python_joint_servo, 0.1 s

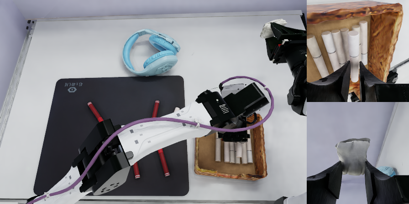R joints -12 99 49 43 -14 90, 498 -327 207, 99 5 -11, -11 1 -99, 37. L joints -64 141 127 -46 1 -58, 229 -234 59, 20 -46 -86, -14 -89 44, 14. Camera 10 -17 737, 44 5 -89, 2 -100 -4
right.servo_j([-0.208, 1.722, 0.853, 0.759, -0.243, 1.566])
right.gripper.move(0.037)
left.servo_j([-1.117, 2.460, 2.218, -0.798, 0.019, -1.020])
left.gripper.move(0.014)

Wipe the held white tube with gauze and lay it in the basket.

right.servo_j([-0.246, 1.735, 0.860, 0.810, -0.187, 1.572])
right.gripper.move(0.000)
left.servo_j([-1.128, 2.505, 2.251, -0.874, 0.033, -1.089])
left.gripper.move(0.000)
